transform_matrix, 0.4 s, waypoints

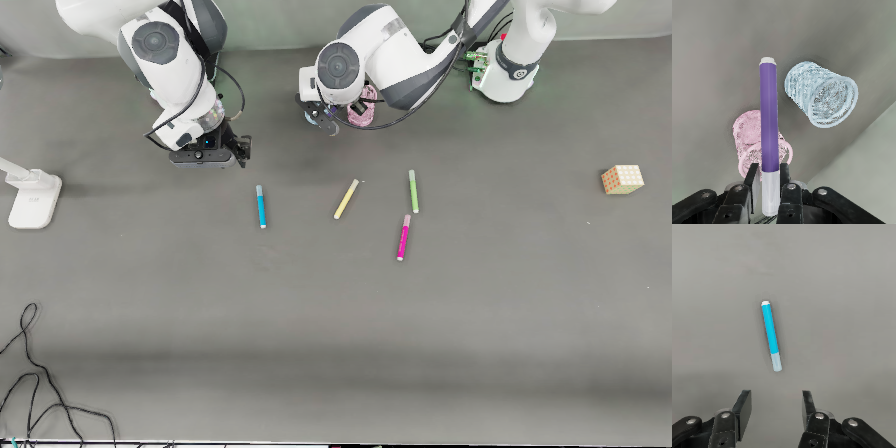R 375 -246 209, 0 0 -100, 0 -100 0, 44. L 188 27 207, -53 3 -85, -61 -71 36, 18. Camera 799 32 942, -34 -4 -94, 0 100 -4
right matrix: 1.000 0.001 0.003 0.375 0.001 -1.000 -0.001 -0.246 0.003 0.001 -1.000 0.209; gripper: 0.044
left matrix: 0.592 -0.606 -0.532 0.188 -0.702 -0.712 0.029 0.027 -0.396 0.356 -0.846 0.207; gripper: 0.018

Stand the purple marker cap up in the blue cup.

right matrix: 1.000 0.002 0.004 0.375 0.002 -1.000 -0.002 -0.246 0.004 0.002 -1.000 0.209
left matrix: 0.602 0.010 -0.799 0.107 -0.172 -0.975 -0.143 -0.034 -0.780 0.224 -0.585 0.252; gripper: 0.000
